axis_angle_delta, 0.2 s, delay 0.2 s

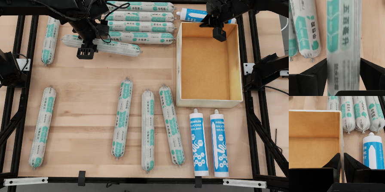R 201 -244 102, 2 63 -78, 100 -3 1, 3. L 122 151 77, -5 -21 -98, -99 12 2, 42. Camera -295 -23 915, 25 -1 -97, 1 -100 1

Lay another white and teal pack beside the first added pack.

right gripper: 0.0
left position: 1.7 0.9 -0.3; rotation: -0.06 0.00 1.00 7.1; gripper: 0.0
